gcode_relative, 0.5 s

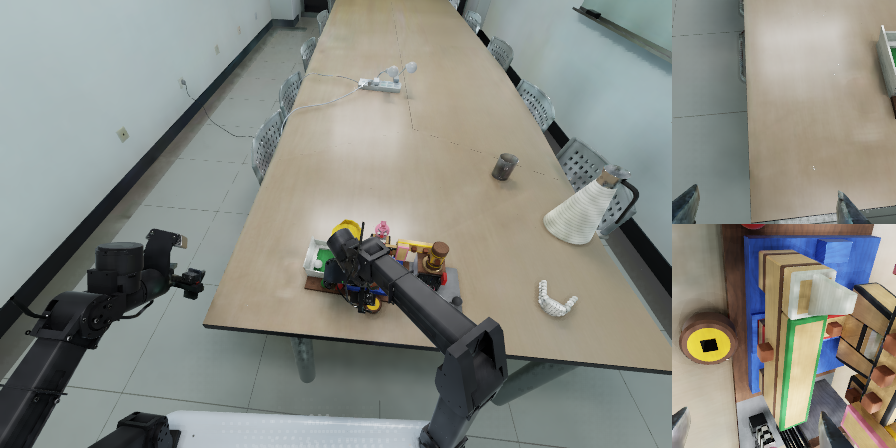R 355 -159 143, 41 -21 -89, 89 -12 44, 63. L 295 260 259, 75 -15 -65, -22 -98 -3, 67. Camera -64 -69 820, 67 0 -74, 2 -100 2

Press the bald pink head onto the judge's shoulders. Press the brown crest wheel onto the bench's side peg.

T1 G91 G1 X-17.8 Y0.5 Z-22.4 A-7.1 B8.9 C14.4 S63.4
T2 G91 G1 X-23.8 Y-6.0 Z-48.0 A1.0 B5.6 C-0.9 S68.5
